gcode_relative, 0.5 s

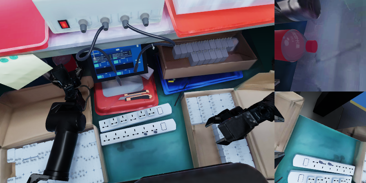R 220 -227 268, -14 39 -91, 94 34 0, 55. L 609 323 164, 91 31 -29, 33 -95 1, 106. Camera 167 51 918, 35 -5 -94, -14 -99 0

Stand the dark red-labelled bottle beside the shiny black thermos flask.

T1 G91 G1 X0.0 Y0.0 Z0.0 A0.0 B0.0 C0.0 S55.9
T2 G91 G1 X-100.1 Y-18.1 Z33.5 A1.1 B-2.7 C-8.5 S106.2
